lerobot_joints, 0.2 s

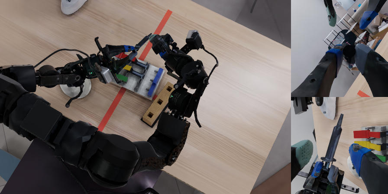R joints 31 22 -6 82 76 -22 -77, 375 -68 251, 36 76 -55, -7 -56 -82, 46. L joints -17 -30 60 82 11 29 -24, 327 -15 234, 71 -67 23, -33 -60 -73, 13. Camera -54 -264 1370, 23 13 -96, 48 -88 0
{"right_j1.pos": 30.5, "right_j2.pos": 22.3, "right_j3.pos": -6.1, "right_j4.pos": 82.1, "right_j5.pos": 76.1, "right_j6.pos": -21.7, "right_j7.pos": -76.6, "right_grip.pos": 50, "left_j1.pos": -17.2, "left_j2.pos": -30.3, "left_j3.pos": 59.5, "left_j4.pos": 81.9, "left_j5.pos": 10.9, "left_j6.pos": 28.8, "left_j7.pos": -23.7, "left_grip.pos": 14}

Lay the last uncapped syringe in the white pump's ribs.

{"right_j1.pos": 25.9, "right_j2.pos": 17.7, "right_j3.pos": -6.6, "right_j4.pos": 88.9, "right_j5.pos": 76.0, "right_j6.pos": -28.7, "right_j7.pos": -74.4, "right_grip.pos": 50, "left_j1.pos": -13.6, "left_j2.pos": -24.5, "left_j3.pos": 50.5, "left_j4.pos": 67.4, "left_j5.pos": 12.5, "left_j6.pos": 35.7, "left_j7.pos": -42.7, "left_grip.pos": 0}
